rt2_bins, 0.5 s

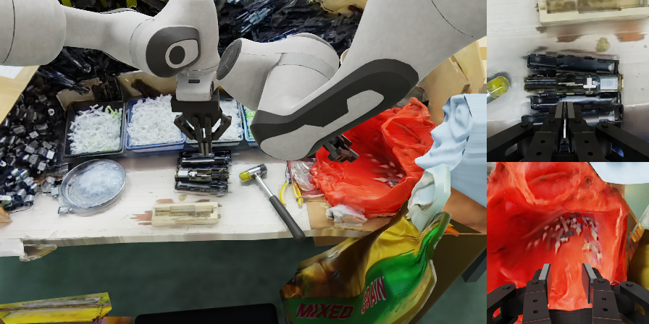R 437 -254 153, 7 -69 -72, -99 -10 0, 30. L 541 30 85, -18 1 -98, 13 99 -1, 2. Camera -124 -13 727, 69 -4 -72, -8 -100 -2

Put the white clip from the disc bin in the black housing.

0 128 128 128 128 128 128 165 109 126 118 128 128 129 251
